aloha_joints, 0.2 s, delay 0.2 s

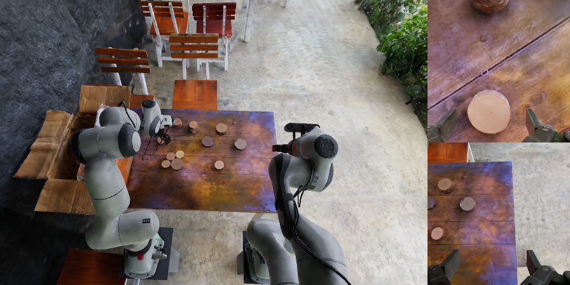R joints -6 -63 -6 -163 -1 126 -9, 350 -345 385, 46 -1 -89, 0 -100 1, 88. L joints 13 32 -12 -119 12 149 24, 583 297 17, -1 -1 -100, -53 -85 2, 88. Camera -149 -35 1277, 50 1 -86, 4 -100 1
[0.233, 0.551, -0.213, -2.080, 0.207, 2.594, 0.427, 1.00, -0.102, -1.098, -0.102, -2.838, -0.025, 2.200, -0.161, 1.00]

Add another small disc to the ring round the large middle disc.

[0.214, 0.556, -0.198, -2.073, 0.229, 2.596, 0.389, 1.00, -0.102, -1.098, -0.102, -2.838, -0.025, 2.200, -0.161, 1.00]
